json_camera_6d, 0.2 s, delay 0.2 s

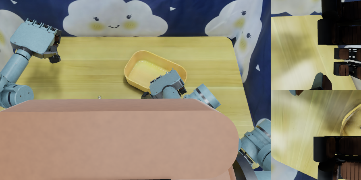R 119 54 841, 42 78 46, -29 60 -75, 143, tips -77 -43 123, -125 -203 93, -99 -215 88, -14 -81 62, 5 -92 52. L -301 -146 825, -17 42 89, -10 -91 41, 21, tips -72 82 101, -70 109 105, -48 122 106, -12 82 60, 8 91 52. Camera 846, 1 -44 -90
{"right": {"position": [0.119, 0.054, 0.841], "rotation": [0.859, -0.186, -0.478, -0.288, 0.596, -0.749], "gripper": 0.143, "thumb": [-0.077, -0.043, 0.123], "index": [-0.125, -0.203, 0.093], "middle": [-0.099, -0.215, 0.088], "ring": [-0.014, -0.081, 0.062], "little": [0.005, -0.092, 0.052]}, "left": {"position": [-0.301, -0.146, 0.825], "rotation": [-0.981, 0.021, -0.195, -0.100, -0.908, 0.407], "gripper": 0.021, "thumb": [-0.072, 0.082, 0.101], "index": [-0.070, 0.109, 0.105], "middle": [-0.048, 0.122, 0.106], "ring": [-0.012, 0.082, 0.060], "little": [0.008, 0.091, 0.052]}}

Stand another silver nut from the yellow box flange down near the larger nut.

{"right": {"position": [0.118, 0.055, 0.843], "rotation": [0.860, -0.182, -0.476, -0.290, 0.595, -0.750], "gripper": 0.145, "thumb": [-0.077, -0.044, 0.123], "index": [-0.125, -0.203, 0.093], "middle": [-0.099, -0.215, 0.089], "ring": [-0.014, -0.082, 0.062], "little": [0.005, -0.092, 0.052]}, "left": {"position": [-0.301, -0.146, 0.826], "rotation": [-0.981, 0.021, -0.195, -0.101, -0.908, 0.407], "gripper": 0.021, "thumb": [-0.072, 0.082, 0.100], "index": [-0.070, 0.109, 0.105], "middle": [-0.048, 0.122, 0.106], "ring": [-0.012, 0.082, 0.060], "little": [0.008, 0.091, 0.052]}}
